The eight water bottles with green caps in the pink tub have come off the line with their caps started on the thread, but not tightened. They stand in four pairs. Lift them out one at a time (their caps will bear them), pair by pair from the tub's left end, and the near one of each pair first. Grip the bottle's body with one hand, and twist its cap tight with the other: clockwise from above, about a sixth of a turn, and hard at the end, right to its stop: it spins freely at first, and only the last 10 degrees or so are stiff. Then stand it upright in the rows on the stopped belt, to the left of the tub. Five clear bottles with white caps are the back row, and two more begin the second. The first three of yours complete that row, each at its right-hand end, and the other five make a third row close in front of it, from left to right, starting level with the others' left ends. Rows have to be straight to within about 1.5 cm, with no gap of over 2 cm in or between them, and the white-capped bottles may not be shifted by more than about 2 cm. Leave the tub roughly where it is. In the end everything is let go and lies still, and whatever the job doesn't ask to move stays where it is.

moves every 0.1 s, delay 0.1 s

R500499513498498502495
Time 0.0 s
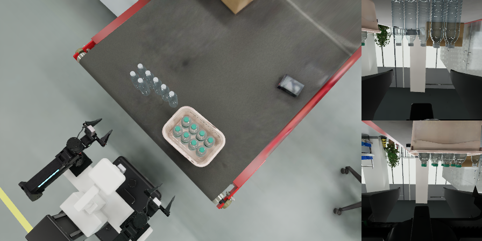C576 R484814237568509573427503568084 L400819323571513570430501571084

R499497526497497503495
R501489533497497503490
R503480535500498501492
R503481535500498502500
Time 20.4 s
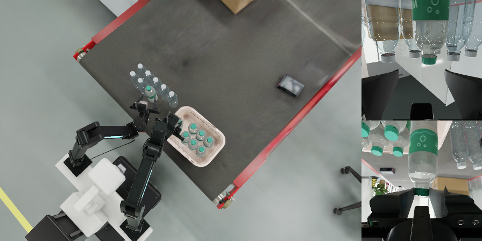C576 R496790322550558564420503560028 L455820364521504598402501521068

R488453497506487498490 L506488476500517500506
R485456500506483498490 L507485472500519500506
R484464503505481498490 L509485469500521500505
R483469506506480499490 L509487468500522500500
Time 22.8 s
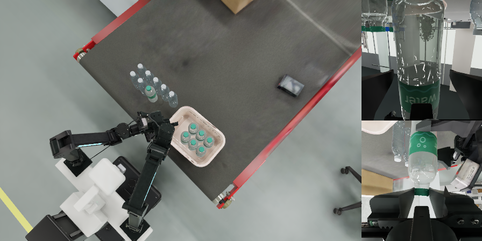C576 R472779324480560578403499476028 L472806325593508536464500593083

R493480500507497500490 L500495501
R494480501507497500490 L500495501
R494480502507497500490 L500495501
R495483502506497500490 L500496501
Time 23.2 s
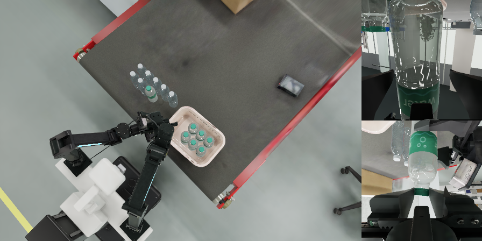C576 R471778324479559578403499475028 L473806325593508536464500593083

R497488501504498500490 L500497500
R498494500 L500498500
R499498500 L500498500
hold
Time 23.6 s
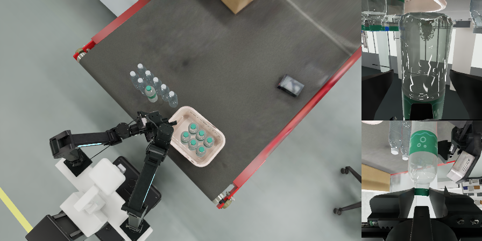C576 R470775324477555580404500473028 L473806325593507536464500593083

hold
hold
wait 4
L499500500500500500491
L498500500500500500491
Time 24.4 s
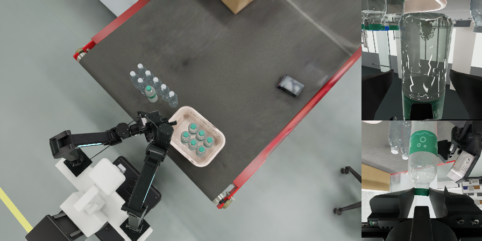C576 R470774324477555580404500473028 L473805325593507536464500593081

L498500500500500500460
L499502500500500501460
L499502500500500501460
L499502499500500501460
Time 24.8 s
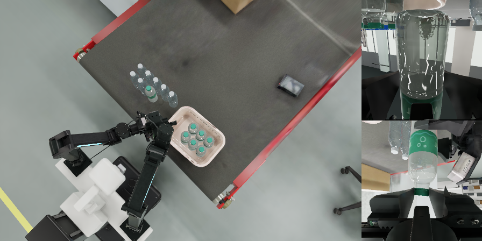C576 R470774324477555580404500473028 L472804325593506537463500593058

L500502499500500501460
L500502499500500501460
R501500500501505500490 L500502500500498501490
R501500501501509500490 L500502500500496501490
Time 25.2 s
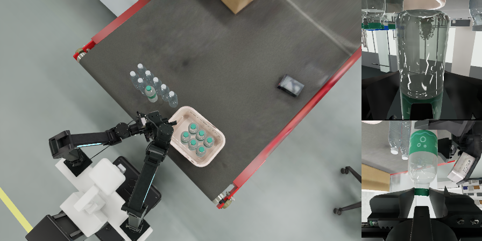C576 R470774324478555580404500473028 L472805325593507537463499593058

R502499501500515500490 L500501500500493500490
R502498501500518500490 L500500500500491500490
R503498501501520500490 L500499500500491499490
R503498501501520500490 L501500500500491499490
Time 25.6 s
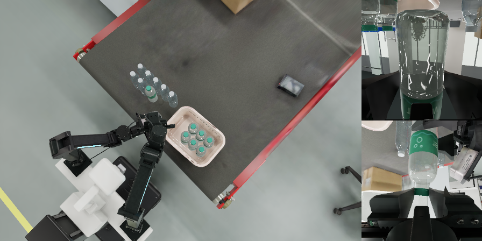C576 R470775324492556583400500491028 L472805325589508545455499589058

R504498501501520499490 L501499500500491499490
R505497500501521499490 L501498500500491499490
R505496500502521499490 L501498499500491499490
R505496500502522499490 L501498499499491499490
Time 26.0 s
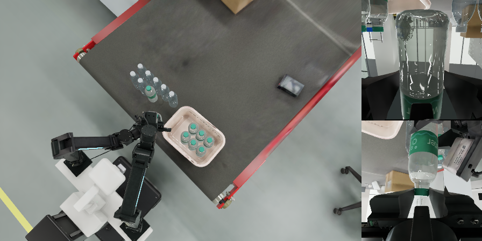C576 R470775324512557581401501514028 L471805326582507556444498583058

R505496500502522500490 L502498499499491499490
R506496500502522500490 L502498499500491499490
R506497500502521500490 L501499500500492500490
R507498499502522499490 L500500500500492500490
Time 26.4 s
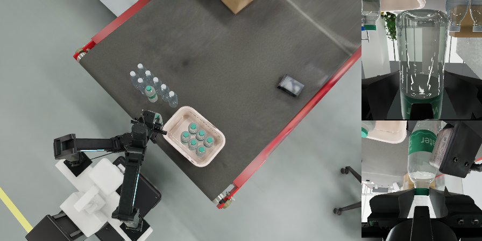C576 R470775324530557577407501536028 L471805326576507565435499576058

R507498498502518499490 L501500500501494501490
R506499497501515499490 L501500499501495501490
R504499498501510500490
R505499498501507499490
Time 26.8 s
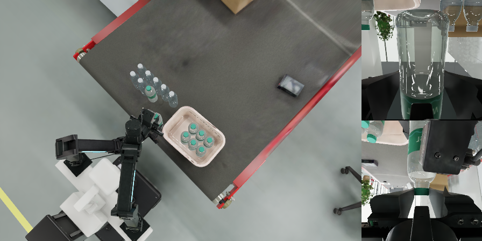C576 R470775324542556571413502550027 L471805326571507570430499571058

R505499498501505499490
R504499498501505499490
R503499499501505499490
R504499499501504499490
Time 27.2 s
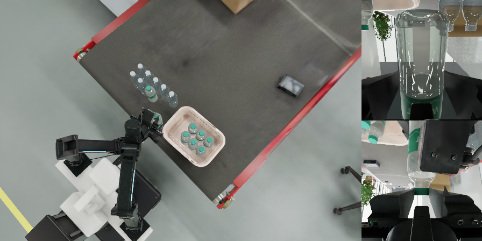C576 R470775324543556571414502551027 L471805326570507571429499571058

R504499498501504499490
R503499499501503499490
R503500499
R502500500
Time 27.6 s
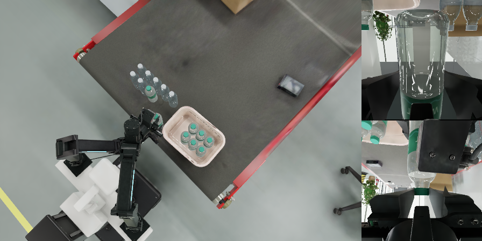C576 R470774324546555570416502554027 L471805326570507571429499571058

hold
hold
hold
L500500499500501500527
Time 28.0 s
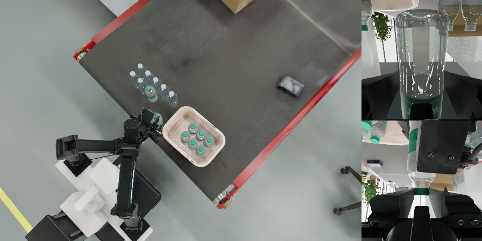C576 R470775324546555570416502554027 L471805326570507571429498570058

L500500499500501499527
L501500499499501499522
R502500499 L499500502498500498505
R503500498 L499500502498500498500
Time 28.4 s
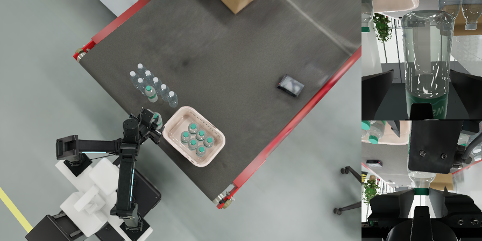C576 R470774324546554570416501554027 L471805325570507571429496571083

R502500498
hold
R507501508499495500490 L495500496499504499500
R514501518499490500490 L490499491500509499500
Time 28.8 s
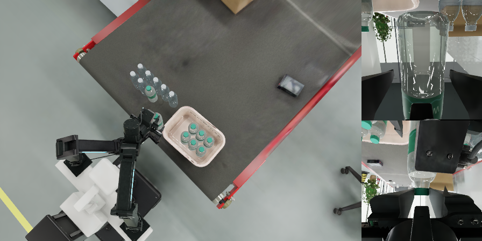C576 R471774325546555570416502554027 L471805325571507570430497571083

R506507527500485500490 L480498493500513499500
R492513531500482500490 L473497496500516499500
R484509524501485500490 L481497499500511499500
R482506522502486501490 L482497507500507499500
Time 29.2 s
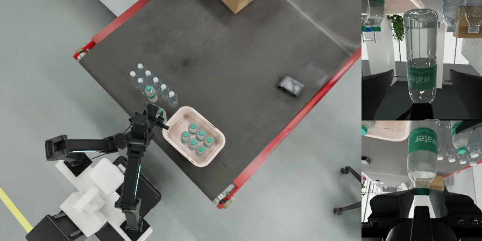C576 R473779333534556575408503540027 L463805324581508559441499581083

R483505522502486500490 L477499514501505500500
R483508525502486500490 L472499520501504500500
R481511525502485500490 L472499520501505500500
R481510525502484500490 L472500519500506500500
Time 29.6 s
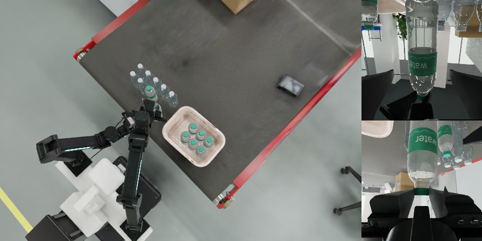C576 R467783340521557580403502524027 L453805330584507554446500584083

R480507525503484500490 L472500518500506500500
R480507525503484500490 L472500518500505501500
R479508525502484501490 L472500518501506501500
R478509524502484501490 L472501517501506501500
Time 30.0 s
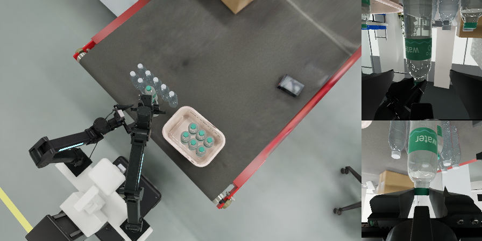C576 R462788349508556583400503508027 L441804338587507549450500587083

R487518517501489501490 L472501517500506501500
R495526511500493501490 L472500518500506500500
R501528509501497500490 L473500517501506500500
R504531510 L474499517501506500500
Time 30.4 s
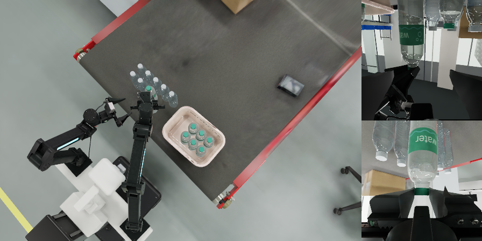C576 R459796354499556583400502497027 L429805346589507545455501589083

R505530511502498501490 L475497516502506500500
R504524511503497501490 L478497514502505500500
R502520509503497501490 L483498510501504500500
R498511506503497501490 L492497505501503500500
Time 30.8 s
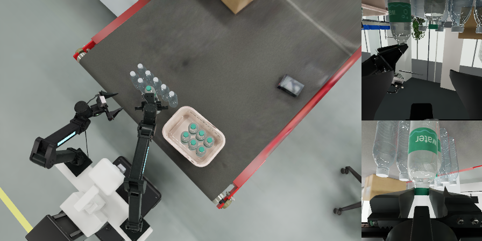C576 R462809357500556583400503498027 L419805353591507541459502591083

R497508506503497501490 L493497504501503500500
R497508507502497501490 L492499506
R498510506502497501490 L491500507
R498510504501497502490 L493499505501502500500
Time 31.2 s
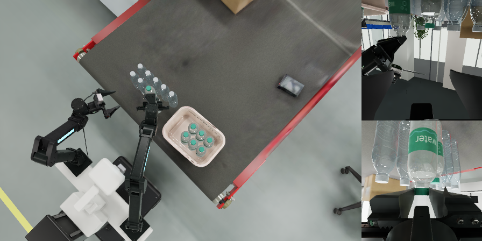C576 R463813358500555583400503498027 L416805355592507538462502592083

R498507504502498502490 L494498504
R497505505502498501490 L494498504
R497506505502497501490 L495498504
R497507504501497501490 L495498504
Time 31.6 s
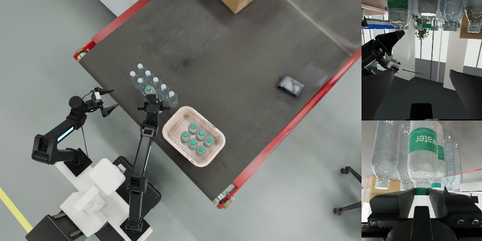C576 R464816359500555583400503498027 L414805357593507537463502593083

R497505504501498501490 L496498503502502500500
R497503503501498502490 L498498501
R496500502502498502490
R496498502502498502490 L501498500
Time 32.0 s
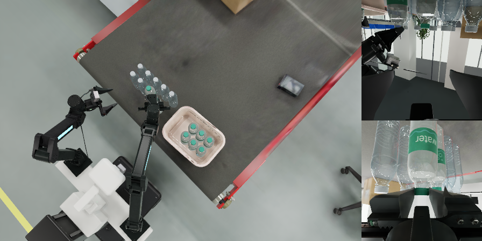C576 R464819359500556583400503497027 L412805358593507536464502593083

R496498502501498502490 L500498501
R496497502501498501490 L500498501
R497497502
R498499501
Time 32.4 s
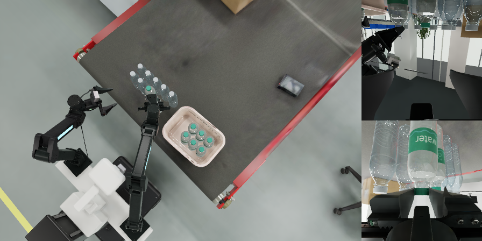C576 R464818359499555583400502497027 L412804358593506535464501593083

R498499501
hold
hold
hold
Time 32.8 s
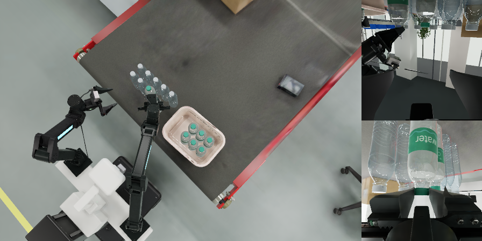C576 R463818360498555584400502496027 L412804358593506535465501594083

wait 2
R503502508
R508503515
R508509513
R508515507
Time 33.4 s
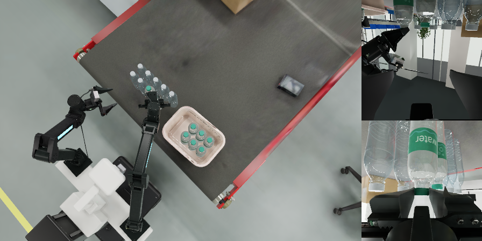C576 R464818364497553585400502496027 L412804358593506535465501593083

R505515502
R503511499
R502507499
R502508498
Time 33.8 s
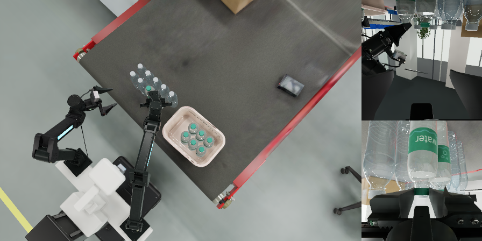C576 R466821366497554584400502496027 L412804358593506535465501593083

R502508497499499500518
R502508497498500500518
R502508497497500500515
R504516494494501500500
